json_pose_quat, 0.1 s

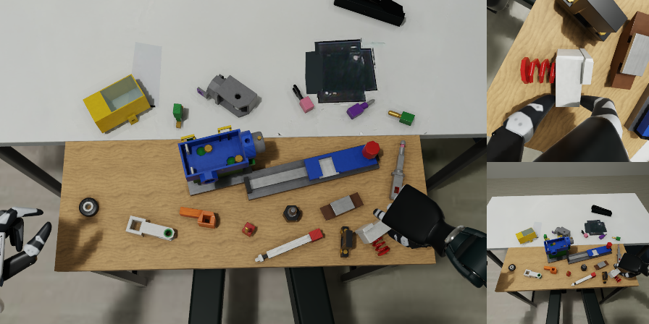R 361 -237 21, 13 18 -98, 79 58 21, 23, tips 8 73 188, 23 118 186, 7 87 132, -14 98 127, -34 112 121. L 324 351 228, 57 -82 0, 69 47 55, 15, tips 12 106 179, 1 131 194, 15 94 146, 37 102 140, 57 114 131. Camera 180 39 1017, 29 0 -96, 1 -100 0
{"right": {"position": [0.361, -0.237, 0.021], "rotation": [0.016, 0.448, 0.887, 0.110], "gripper": 0.023, "thumb": [0.008, 0.073, 0.188], "index": [0.023, 0.118, 0.186], "middle": [0.007, 0.087, 0.132], "ring": [-0.014, 0.098, 0.127], "little": [-0.034, 0.112, 0.121]}, "left": {"position": [0.324, 0.351, 0.228], "rotation": [0.692, 0.495, 0.507, -0.136], "gripper": 0.015, "thumb": [0.012, 0.106, 0.179], "index": [0.001, 0.131, 0.194], "middle": [0.015, 0.094, 0.146], "ring": [0.037, 0.102, 0.140], "little": [0.057, 0.114, 0.131]}}

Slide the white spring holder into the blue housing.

{"right": {"position": [0.358, -0.235, 0.018], "rotation": [0.013, 0.445, 0.889, 0.108], "gripper": 0.000}, "left": {"gripper": 0.020}}
